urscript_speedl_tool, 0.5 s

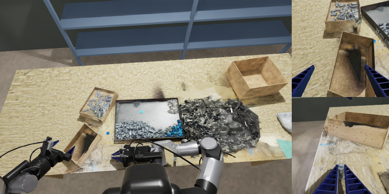R -221 1068 190, -96 28 -1, -1 1 100, 14. L -470 972 239, 26 59 76, 95 -2 -31, 103. Camera 1105, -2 88 48, 100 2 0

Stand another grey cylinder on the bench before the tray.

speedl(in_tool([0.010, -0.016, -0.051, 0.01, -0.52, 0.15]), a=5) # right
rq_move(232) # right
speedl(in_tool([0.000, 0.000, 0.000, 0.00, 0.00, 0.00]), a=5) # left
rq_move(0) # left
